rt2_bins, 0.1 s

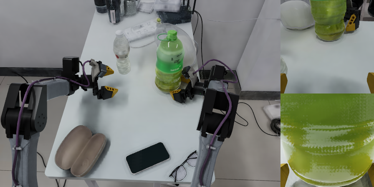R 569 -228 25, 41 86 -30, 90 -44 -4, 93. L 530 47 94, 28 -92 -26, -96 -27 -7, 92. Camera -109 -119 806, 63 5 -78, 5 -100 -3

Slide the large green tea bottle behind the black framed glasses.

0 125 139 130 129 128 133 0 128 128 128 128 128 128 0
